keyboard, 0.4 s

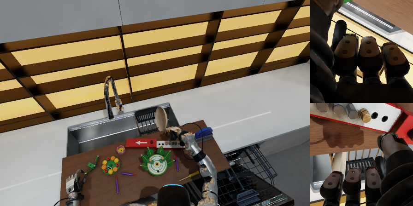R 71 910 457, -46 86 -21, 40 -1 -92, 23, tips 13 -88 143, 10 -122 142, 12 -90 92, 28 -90 92, 44 -95 87. L -409 955 252, 30 72 63, -50 -44 75, 22, tips -7 96 134, -8 130 134, 0 97 84, 14 99 85, 28 102 82. Camera 1038, -1 78 63, 100 1 0

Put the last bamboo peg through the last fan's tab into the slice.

R> a1 f27 s1 z4 L> f1 s1 z4
